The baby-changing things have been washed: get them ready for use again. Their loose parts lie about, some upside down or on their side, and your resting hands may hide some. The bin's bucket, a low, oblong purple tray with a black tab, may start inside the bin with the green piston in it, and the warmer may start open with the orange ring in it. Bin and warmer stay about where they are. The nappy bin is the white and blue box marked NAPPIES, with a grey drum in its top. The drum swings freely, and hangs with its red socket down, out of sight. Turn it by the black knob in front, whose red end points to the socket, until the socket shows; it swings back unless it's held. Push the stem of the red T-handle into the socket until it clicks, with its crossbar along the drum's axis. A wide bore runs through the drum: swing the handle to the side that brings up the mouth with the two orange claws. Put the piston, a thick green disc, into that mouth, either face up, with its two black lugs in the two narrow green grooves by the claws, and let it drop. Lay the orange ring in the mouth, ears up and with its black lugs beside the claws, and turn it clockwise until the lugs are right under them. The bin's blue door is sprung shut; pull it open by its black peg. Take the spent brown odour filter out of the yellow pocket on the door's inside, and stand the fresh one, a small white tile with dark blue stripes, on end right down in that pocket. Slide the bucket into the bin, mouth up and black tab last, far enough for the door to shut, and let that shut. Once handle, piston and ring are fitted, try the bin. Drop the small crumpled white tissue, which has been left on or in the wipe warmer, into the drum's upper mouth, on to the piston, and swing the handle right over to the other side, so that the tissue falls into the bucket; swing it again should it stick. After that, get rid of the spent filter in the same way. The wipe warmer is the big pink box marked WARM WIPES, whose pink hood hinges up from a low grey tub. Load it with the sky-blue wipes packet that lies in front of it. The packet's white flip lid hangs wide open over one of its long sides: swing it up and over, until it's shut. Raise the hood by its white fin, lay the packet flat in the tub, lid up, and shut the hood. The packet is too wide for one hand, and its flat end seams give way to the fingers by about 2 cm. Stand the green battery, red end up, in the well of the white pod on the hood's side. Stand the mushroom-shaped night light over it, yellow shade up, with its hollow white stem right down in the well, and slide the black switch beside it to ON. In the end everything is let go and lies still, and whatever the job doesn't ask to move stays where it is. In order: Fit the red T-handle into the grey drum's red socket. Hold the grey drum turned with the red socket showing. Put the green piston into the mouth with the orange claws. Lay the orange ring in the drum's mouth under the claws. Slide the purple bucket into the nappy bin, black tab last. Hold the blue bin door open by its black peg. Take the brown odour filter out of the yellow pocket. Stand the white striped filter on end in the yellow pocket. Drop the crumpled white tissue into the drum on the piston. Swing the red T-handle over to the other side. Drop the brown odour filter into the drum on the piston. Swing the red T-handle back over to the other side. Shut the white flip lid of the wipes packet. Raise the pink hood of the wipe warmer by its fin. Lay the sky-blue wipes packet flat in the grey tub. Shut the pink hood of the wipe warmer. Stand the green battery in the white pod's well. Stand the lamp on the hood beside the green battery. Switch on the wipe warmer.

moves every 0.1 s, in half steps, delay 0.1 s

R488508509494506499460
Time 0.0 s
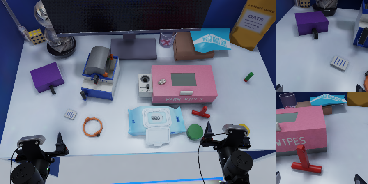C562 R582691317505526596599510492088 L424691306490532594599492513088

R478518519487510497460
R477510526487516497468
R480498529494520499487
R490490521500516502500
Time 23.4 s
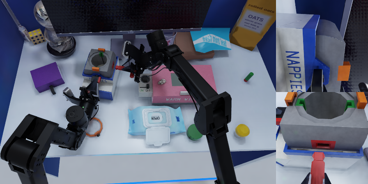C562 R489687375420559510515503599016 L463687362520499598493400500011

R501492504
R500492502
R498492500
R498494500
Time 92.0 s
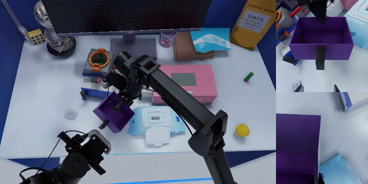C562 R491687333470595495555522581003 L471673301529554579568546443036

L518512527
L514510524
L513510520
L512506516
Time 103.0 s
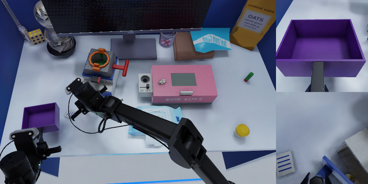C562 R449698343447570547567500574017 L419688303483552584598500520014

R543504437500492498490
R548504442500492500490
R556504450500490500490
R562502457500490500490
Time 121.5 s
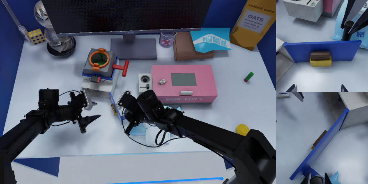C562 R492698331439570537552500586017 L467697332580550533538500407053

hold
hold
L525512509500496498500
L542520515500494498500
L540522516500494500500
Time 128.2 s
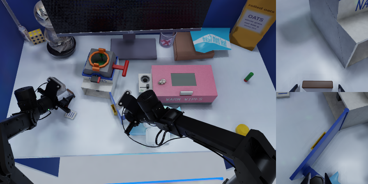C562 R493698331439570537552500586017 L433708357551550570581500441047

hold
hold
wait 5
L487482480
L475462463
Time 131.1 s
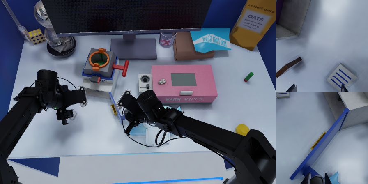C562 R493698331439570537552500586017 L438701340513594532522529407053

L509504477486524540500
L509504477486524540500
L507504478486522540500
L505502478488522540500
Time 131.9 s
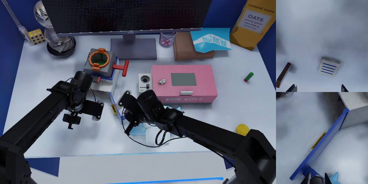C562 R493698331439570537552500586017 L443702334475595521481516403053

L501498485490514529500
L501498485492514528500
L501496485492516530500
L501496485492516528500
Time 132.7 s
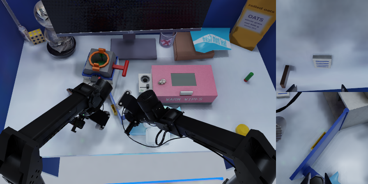C562 R493698331439570537552500586017 L446701331455587519464502407053

L493498497
L493498495
L495498497
hold
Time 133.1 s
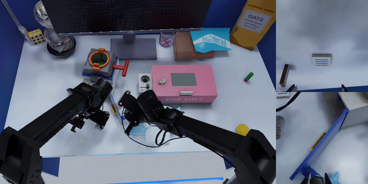C562 R493698331439570537552500586017 L445701330454587519463501407053

hold
hold
hold
L487524505
L477542509
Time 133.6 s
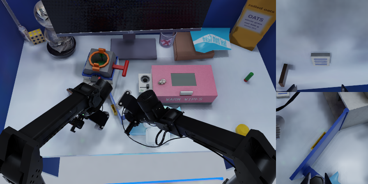C562 R493698331439570537552500586017 L444702330454587519463500407053

L478540511
L484532512
L486528511
L486528509
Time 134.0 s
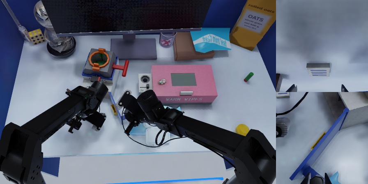C562 R493698331439570537552500586017 L441709331453587518463499407053

L487522507
L491518506
L495512505
L495512505
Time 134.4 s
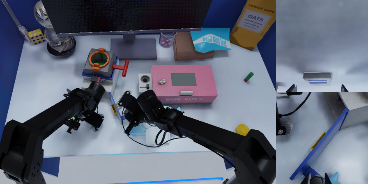C562 R493698331439570537552500586017 L438712332453587518463500407053

L495512503
L493516504
L493514504
L497510503
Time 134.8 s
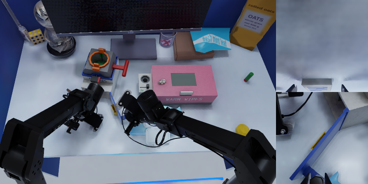C562 R493698331439570537552500586017 L437715333453586518463500407053

L500504502
hold
hold
L500502500502502500468
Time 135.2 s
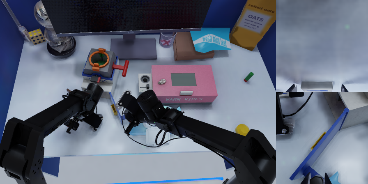C562 R493698331439570537552500586017 L437715333453586518463500407053

L500502500502502500468
L502502502502500498480
L505500503501500496489
L504500501501500496489
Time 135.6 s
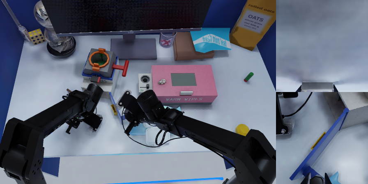C562 R493698331439570537552500586017 L436715333452586519462500407033

L502502502502500498489
hold
hold
hold
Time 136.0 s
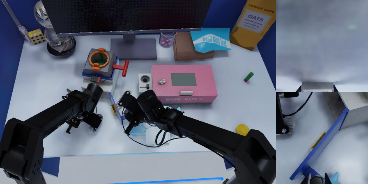C562 R493698331439570537552500586017 L436715333453586520462501407033

hold
L502480500500500498490
L504462499
L506454499499496494490
L504458499500494490490
L512468497500490482490
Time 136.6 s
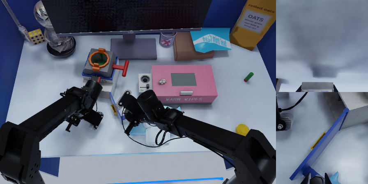C562 R493698331439570537552500586017 L439710334458589519463502407033

L516472498501488475490
L525478501499486469490
L529480500500484465490
L531484501500482463490
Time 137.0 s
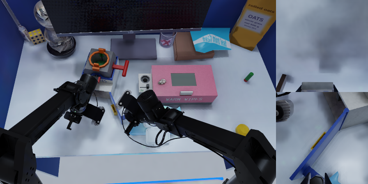C562 R493698331439570537552500586017 L443706334474595516470508405033

L533486501501482461490
L533488503501482461490
L533488503501482461490
L533492503501482461490
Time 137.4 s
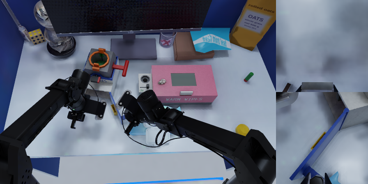C562 R493698331439570537552500586017 L450705334497599515483514402033

L533492503501482461490
L534490505501484461490
L536490506501484461490
L536490506501482461490
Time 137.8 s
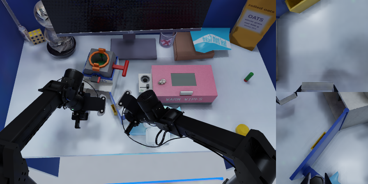C562 R493698331439570537552500586017 L456704334521597516498517401033

L536488506501482459490
L536488506501482459490
L537486508501482459490
L539486508503484458490
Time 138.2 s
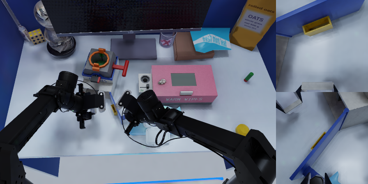C562 R493698331439570537552500586017 L463703334542589519512515402033

L537486508503482458490
L537484510503482458490
L537484510502482456490
L533482511503484460490
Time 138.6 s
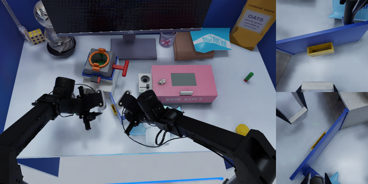C562 R493698331439570537552500586017 L469702335561575525526511404033

L529484510503488467490
L525484511502490473490
L516486509502492481490
L514488507502494483490
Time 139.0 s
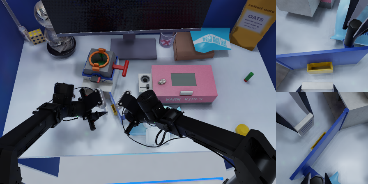C562 R493698331439570537552500586017 L474701335572562530535505406033

L516488507502492481490
L518488506501492479490
L518486508503492479490
L514486507503494485490
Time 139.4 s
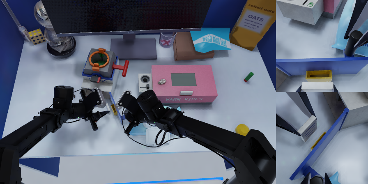C562 R493698331439570537552500586017 L476700336577554534539501408033

L510490506502498491490
L503492505
L503496503
L503498503
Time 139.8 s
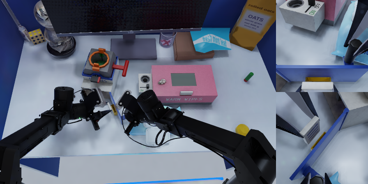C562 R493698331439570537552500586017 L478699336579550535541500409033

L501496504
hold
hold
L505500505
L510500506
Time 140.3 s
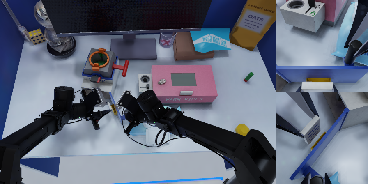C562 R493698331439570537552500586017 L478699336579550535541500409033

L514500507
L512500510
L510502510
L508504510
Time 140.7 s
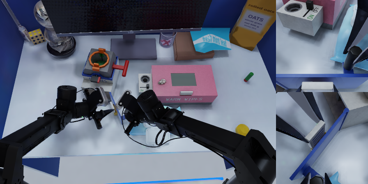C562 R493698331439570537552500586017 L480699337580549534540499408033

L504502509
L500502508
L497502507
L497502505
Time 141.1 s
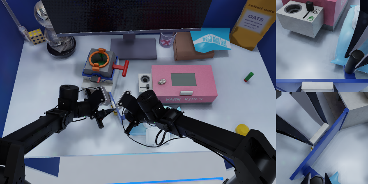C562 R493698331439570537552500586017 L482699338580549534540499408033

L497504505
L497508505
L498514502
L498516500
L498518500
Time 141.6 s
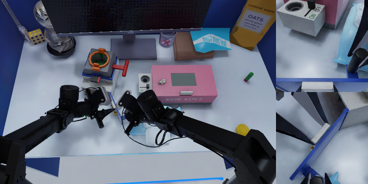C562 R493698331439570537552500585017 L481700338579549535541500409033

L498516500
L500500500
L500500500500500500490
hold
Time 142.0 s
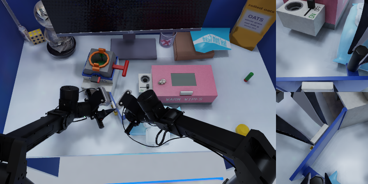C562 R493698331439570537553500585017 L481701338580548535540500408033

hold
L496506499498498502490
L489510498497496505490
L487512497495494507490
L489512496495494507490
L493508495
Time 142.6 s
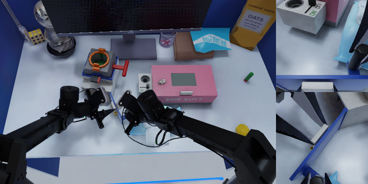C562 R493698331439570537552500585017 L481701338579550536541500409033

L492506500
L491506504499496504490
L495504503500498502490
L498502502
L504502499500500500490
L507502496
L505502493498502498490
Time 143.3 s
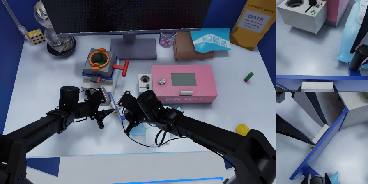C562 R493698331439570537552500585017 L481702338578550536542500409033

L504502489
L500504490
L496504491496500499490
L493504495496500501490
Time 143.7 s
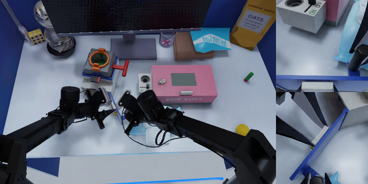C562 R493698331439570537552500585017 L481702338578551536542500409033

L491504498498498502490
L498502498500500500490
L504502499502502498490
L504508499
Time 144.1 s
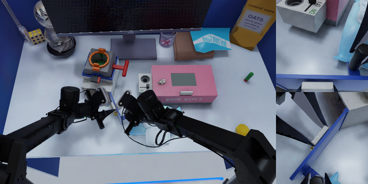C562 R493698331439570537552500585017 L481702338578551536542500409033

L502514498
L502512498
L502510498
L502512498
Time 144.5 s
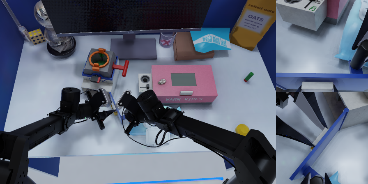C562 R493698331439570537552500585017 L481704338578550536542500409033

L500510498
L500504498
L501500496
L501500496
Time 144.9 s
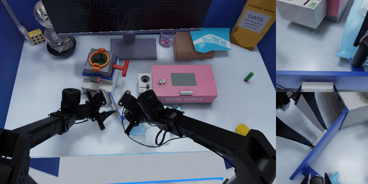C562 R493698331439570537552500585017 L481706338578550536542500409033

L501500496
hold
L502500498500502500516
L502500498500502500516
